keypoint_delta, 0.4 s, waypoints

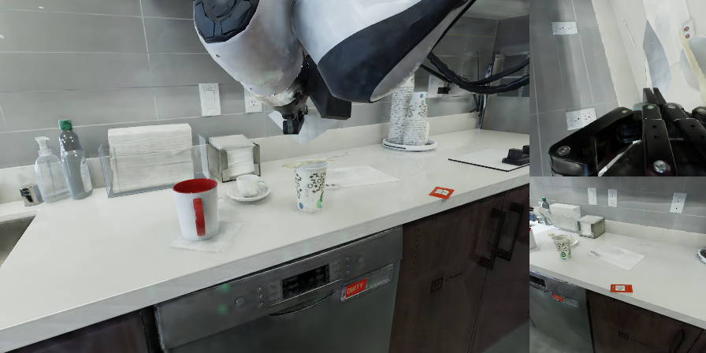R 72 50 581, 31 34 89, -11 94 -32, 2. Camera 302, -1 31 95, 100 4 0

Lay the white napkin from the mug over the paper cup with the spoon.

R527534546500505499501496502
